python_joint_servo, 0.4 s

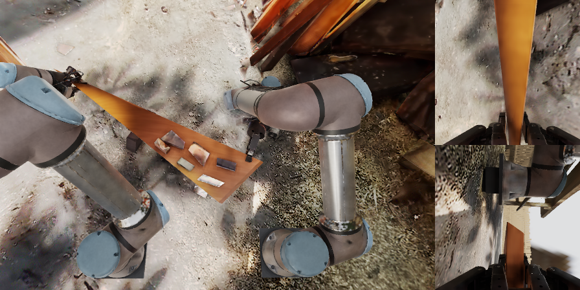R joints -74 -142 -91 -130 124 -92, 331 -166 140, -95 31 3, 2 -4 100, 25. L joints -46 -117 -108 -35 58 -15, 630 509 178, 48 -26 -84, -69 47 -55, 26. Camera 17 -4 1076, 37 -4 -93, 0 -100 5
right.servo_j([-1.287, -2.471, -1.582, -2.271, 2.163, -1.608])
right.gripper.move(0.025)
left.servo_j([-0.798, -2.041, -1.878, -0.614, 1.019, -0.263])
left.gripper.move(0.026)

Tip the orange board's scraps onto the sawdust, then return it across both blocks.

right.servo_j([-1.321, -2.424, -1.589, -2.264, 2.119, -1.604])
right.gripper.move(0.000)
left.servo_j([-0.806, -1.956, -1.935, -0.588, 1.000, -0.292])
left.gripper.move(0.000)
